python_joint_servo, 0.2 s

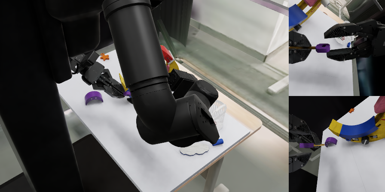R joints 16 -45 22 -106 -145 52 -48, 130 -67 176, -23 77 -60, -51 -62 -60, 46. L joints -11 52 -97 -128 5 31 34, 119 -18 144, 49 -62 -61, -87 -36 -34, 7. Camera -320 -720 898, 45 58 -68, 79 -61 0
right.servo_j([0.272, -0.791, 0.392, -1.844, -2.539, 0.910, -0.837])
right.gripper.move(0.046)
left.servo_j([-0.198, 0.903, -1.693, -2.226, 0.082, 0.541, 0.587])
left.gripper.move(0.007)

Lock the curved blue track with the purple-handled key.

right.servo_j([0.268, -0.788, 0.394, -1.847, -2.532, 0.903, -0.841])
right.gripper.move(0.026)
left.gripper.move(0.000)
